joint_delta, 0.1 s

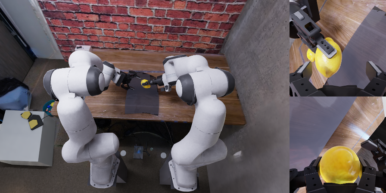R joints 9 20 1 -128 85 125 47, 529 8 133, 10 85 -52, -55 48 68, 54. L joints 14 17 -14 -128 -66 119 150, 515 76 158, -1 -84 -54, -54 46 -71, 85. Camera -187 6 1096, 53 1 -85, 3 -100 1

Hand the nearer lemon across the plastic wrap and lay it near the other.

R478467478464455486439461 L528468522498530456487499
